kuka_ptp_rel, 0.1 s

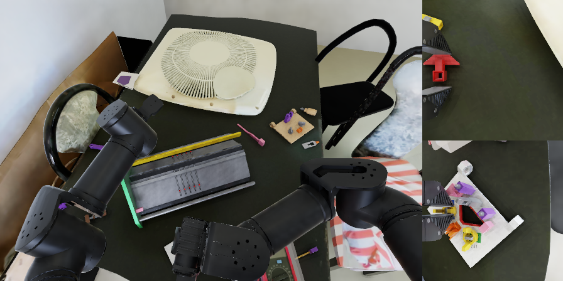R joints -72 -9 101 -116 39 40 99, 302 94 41, 24 -9 -97, 32 95 0, 11. L joints -69 24 -61 -59 2 66 -36, 693 262 33, 46 12 -88, -62 -66 -42, 50. Camera 142 78 750, 57 -8 -82, -13 -99 0

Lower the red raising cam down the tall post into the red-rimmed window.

R: GRIP(10.7)
L: PTP_REL {A1 0.09, A2 0.13, A3 0.05, A4 -0.18, A5 0.01, A6 0.05, A7 0.04}
L: GRIP(46.2)
